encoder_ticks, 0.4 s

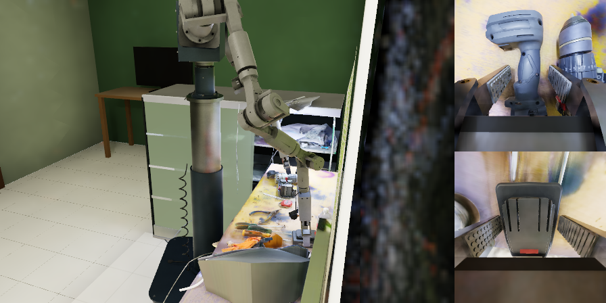R joints -77 74 53 -63 37 49 -145, 415 -386 16, 11 1 -99, 6 100 1, 81. L joints 60 99 -20 -56 -11 54 -83, 407 195 31, 29 -1 -96, -2 -100 1, 59. Torso joints 309. Base. Camera 203 -1498 757, -7 94 -34, 100 7 0
1171,2885,2654,1331,2473,2608,399,81,2733,3169,1817,1412,1919,2660,1107,59,309,0,0,2048

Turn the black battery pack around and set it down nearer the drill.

1171,2885,2654,1331,2473,2608,399,81,2727,3168,1834,1425,1913,2646,1099,59,309,0,0,2048
